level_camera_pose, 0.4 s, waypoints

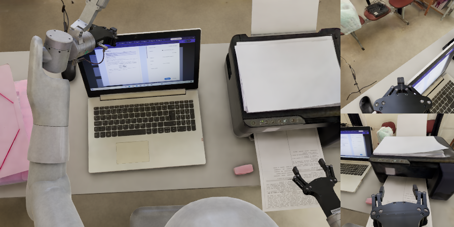R 381 956 156, -28 30 91, 96 3 28, 71. L -167 895 545, 37 68 63, 86 0 -51, 0. Camera 1147, 0 95 31, 100 0 0
R595739289472530591596503528071 L458724386537568563586500449000

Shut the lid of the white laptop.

L459721371545565561581500441000
